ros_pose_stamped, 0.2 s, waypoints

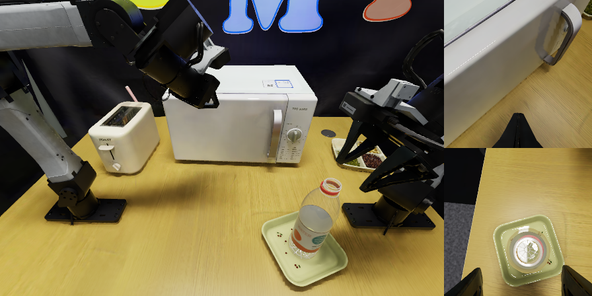R -93 -188 262, -11 59 -80, 99 13 -3, 59. L 117 45 275, 52 -50 -69, -69 -72 0, 0. Camera -326 6 483, 79 4 -61, 4 -100 -2
right_pose: {position: {x: -0.0927, y: -0.1875, z: 0.2624}, orientation: {x: -0.629, y: -0.711, z: -0.196, w: 0.248}}
right_gripper: {position: 0.0593}
left_pose: {position: {x: 0.1166, y: 0.0452, z: 0.2752}, orientation: {x: 0.854, y: -0.343, z: 0.364, w: 0.144}}
left_gripper: {position: 0.0000}

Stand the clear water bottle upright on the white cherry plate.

right_pose: {position: {x: -0.0816, y: -0.2126, z: 0.2870}, orientation: {x: -0.644, y: -0.702, z: -0.202, w: 0.226}}
right_gripper: {position: 0.0601}
left_pose: {position: {x: 0.1166, y: 0.0453, z: 0.2753}, orientation: {x: 0.854, y: -0.343, z: 0.364, w: 0.144}}
